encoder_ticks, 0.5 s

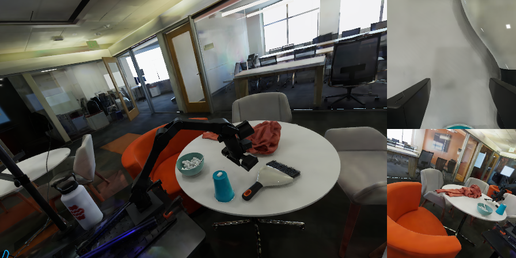R joints -33 132 110 -54 -2 -19, 425 -267 82, 23 -10 -97, -23 -97 4, 56. Camera -70 -669 589, 53 76 -38, 73 -63 -25
1674,3545,3299,1429,2021,1827,56

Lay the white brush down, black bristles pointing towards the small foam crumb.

1576,3696,3513,1300,2002,1714,56
